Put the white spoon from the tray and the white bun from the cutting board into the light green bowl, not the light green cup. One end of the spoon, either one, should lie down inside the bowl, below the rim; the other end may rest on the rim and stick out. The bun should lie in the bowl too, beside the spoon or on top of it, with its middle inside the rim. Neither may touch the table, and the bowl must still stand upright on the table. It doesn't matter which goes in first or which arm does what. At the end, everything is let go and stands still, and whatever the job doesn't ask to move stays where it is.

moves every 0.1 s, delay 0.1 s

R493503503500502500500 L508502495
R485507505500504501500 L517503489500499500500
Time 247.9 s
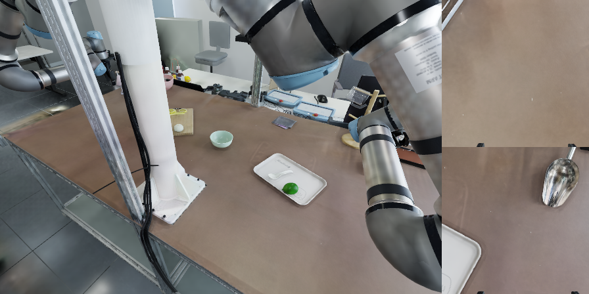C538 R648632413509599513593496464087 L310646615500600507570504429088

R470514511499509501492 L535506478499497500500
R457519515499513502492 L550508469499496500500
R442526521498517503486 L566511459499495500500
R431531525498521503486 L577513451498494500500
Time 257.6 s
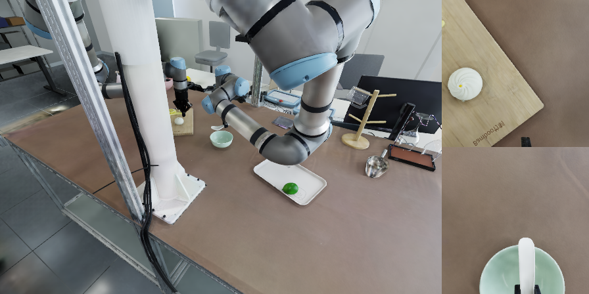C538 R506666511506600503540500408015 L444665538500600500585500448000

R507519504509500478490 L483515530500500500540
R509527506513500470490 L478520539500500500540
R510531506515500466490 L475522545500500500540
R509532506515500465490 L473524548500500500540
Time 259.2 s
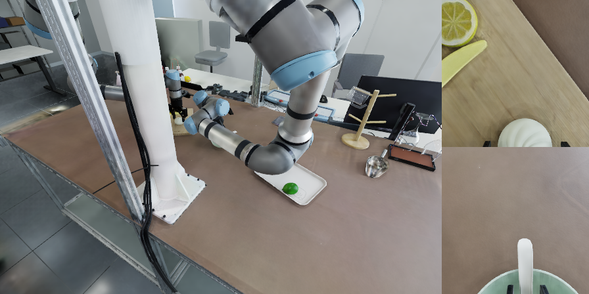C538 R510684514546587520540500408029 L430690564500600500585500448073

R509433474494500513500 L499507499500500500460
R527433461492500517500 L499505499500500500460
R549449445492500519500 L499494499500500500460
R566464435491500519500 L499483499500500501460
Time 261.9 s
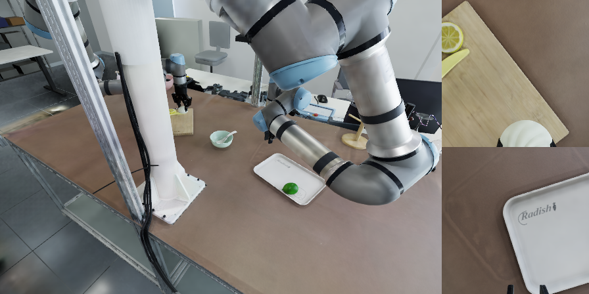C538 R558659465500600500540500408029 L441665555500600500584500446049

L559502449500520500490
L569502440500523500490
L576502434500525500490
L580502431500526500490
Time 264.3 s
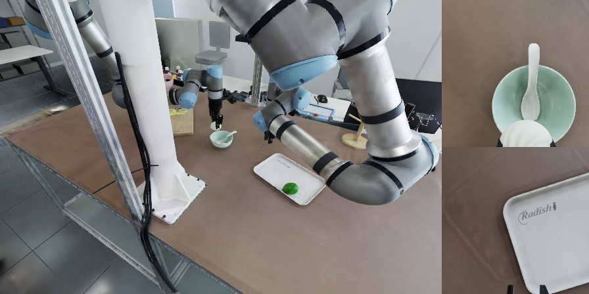C538 R557659465500600500540500408029 L493667511500600500540500408049

L517535490
L515540491
L512543493
L508540495
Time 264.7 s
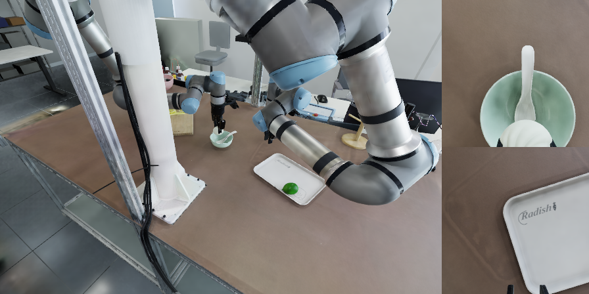C538 R557659465500600500540500408029 L496674509500600500541500409049

L504537497
L502532498
L501527499
L500520500500499501519
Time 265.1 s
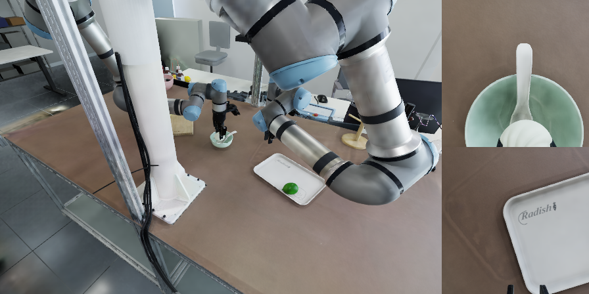C538 R557659465500600500540500408029 L498683508500600500541500409049

L500514500500499501519
L499508500500499501519
L500503500500499500519
L500491500500500500519
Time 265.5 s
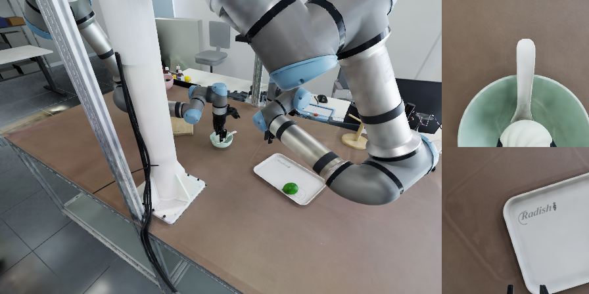C538 R557659465500600500540500408029 L498687508500600500542500409057

L500480500
L500463500
L500449501
L489434504
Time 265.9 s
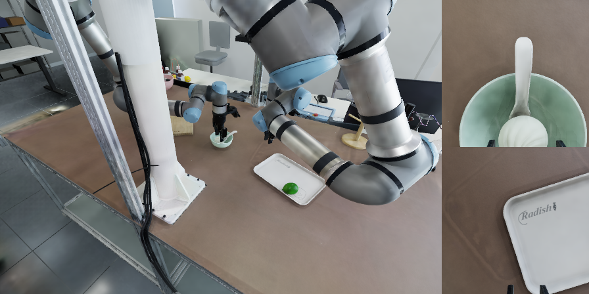C538 R557659465500600500540500408029 L497684507500600500541500409068

L477425505
L462429507
L448438509
L449452509
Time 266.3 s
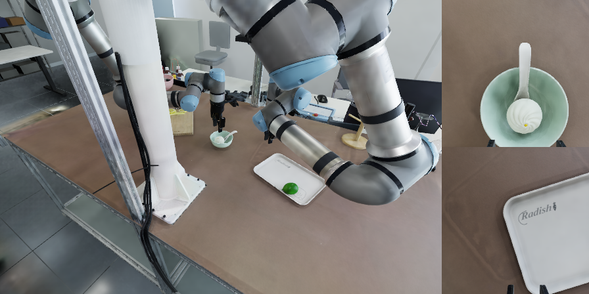C538 R557659465500600500540500408029 L494667508500600500541500409068

L453464508
L466477506
L478486505
L487492504
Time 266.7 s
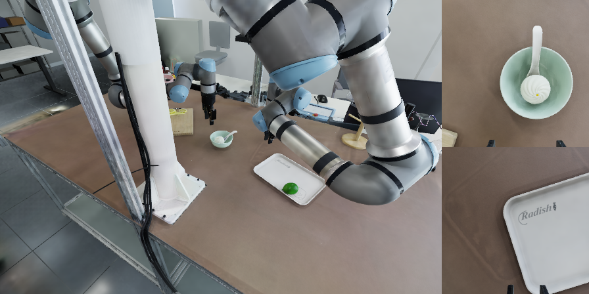C538 R557659465500600500540500408029 L483658509500600500541500409068

L493496503
L497498502
hold
hold
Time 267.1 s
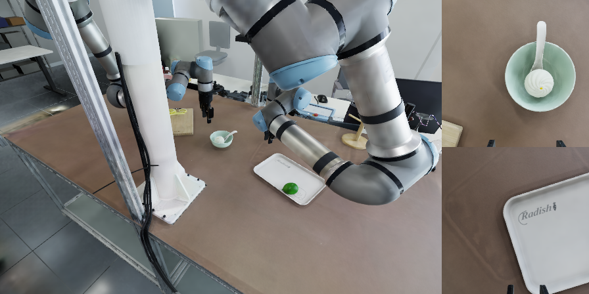C538 R557659465500600500540500408029 L480656510500600500541500409068

L502501500
L502502500
L502502500
L502501500
L502500499
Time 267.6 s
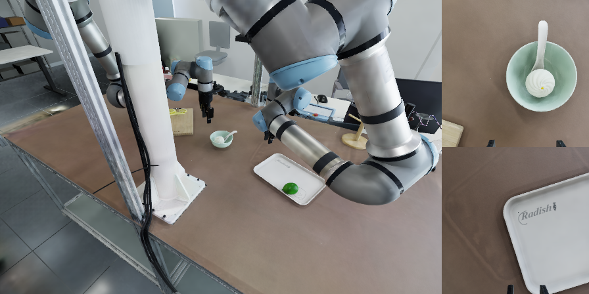C538 R557659465500600500540500408029 L480657510500600500542500409068

hold
hold
hold
hold
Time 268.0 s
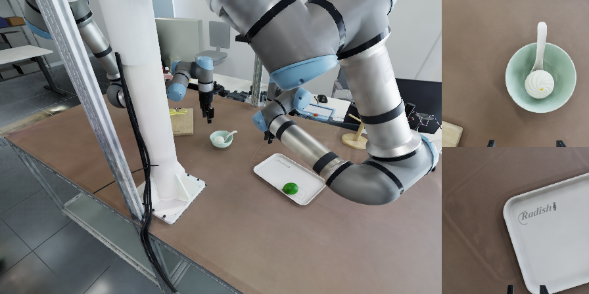C538 R557659465500600500540500408029 L481657510500600500541500409068

hold
hold
hold
hold
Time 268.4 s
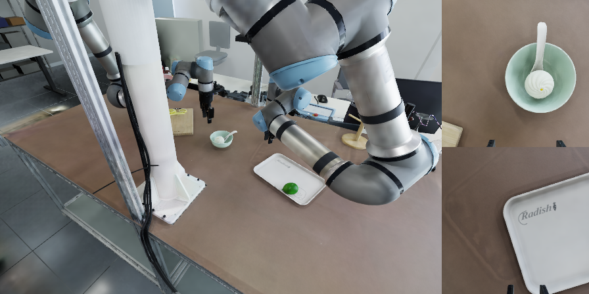C538 R557659465500600500540500408029 L481656510500600500541500409068

hold
hold
hold
hold
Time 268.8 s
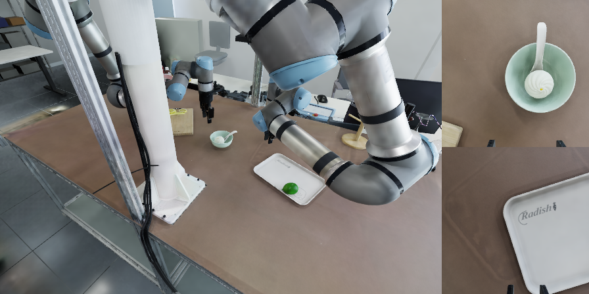C538 R557659465500600500540500408029 L481656510500600500541500409068

hold
hold
hold
hold
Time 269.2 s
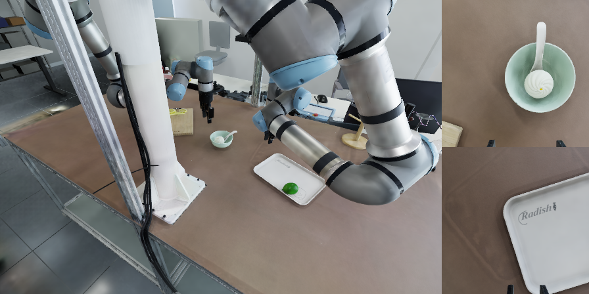C538 R557659465500600500540500408029 L481656510500600500541500409068

done
